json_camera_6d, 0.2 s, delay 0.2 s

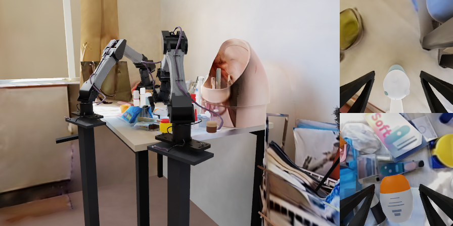R -50 -18 1413, -20 73 66, 93 -7 36, 90. L -141 -120 1777, 13 82 55, 95 5 -30, 90. Camera 305, 0 -98 -20
{"right": {"position": [-0.050, -0.018, 1.413], "rotation": [-0.306, -0.683, 0.663, 0.931, -0.068, 0.358], "gripper": 0.090}, "left": {"position": [-0.141, -0.120, 1.777], "rotation": [0.269, -0.566, 0.780, 0.954, 0.045, -0.296], "gripper": 0.090}}

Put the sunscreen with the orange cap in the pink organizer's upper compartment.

{"right": {"position": [-0.050, -0.008, 1.411], "rotation": [-0.302, -0.664, 0.684, 0.934, -0.064, 0.351], "gripper": 0.090}, "left": {"position": [-0.142, -0.110, 1.776], "rotation": [0.287, -0.549, 0.785, 0.950, 0.060, -0.306], "gripper": 0.090}}
